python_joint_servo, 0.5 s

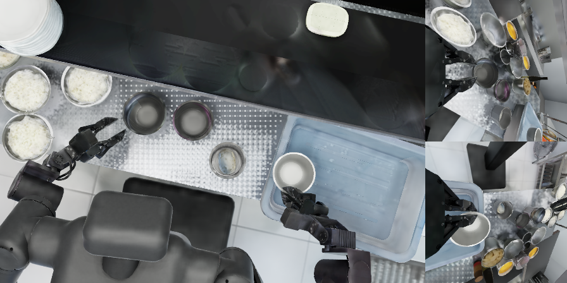R joints 69 -39 -47 -126 4 -13 56, 206 -371 212, 36 43 -82, 93 -19 31, 8. L joints 45 23 7 -145 -9 35 -34, 294 186 175, 61 -43 -67, -67 -73 -14, 37. Camera 198 -137 1509, 9 1 -100, 21 -98 0
right.servo_j([1.201, -0.683, -0.819, -2.203, 0.062, -0.220, 0.977])
right.gripper.move(0.008)
left.servo_j([0.783, 0.408, 0.115, -2.525, -0.162, 0.614, -0.594])
left.gripper.move(0.037)

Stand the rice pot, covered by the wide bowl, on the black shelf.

right.gripper.move(0.000)
left.servo_j([0.445, 0.616, -0.542, -2.600, -0.505, 0.935, -0.693])
left.gripper.move(0.036)
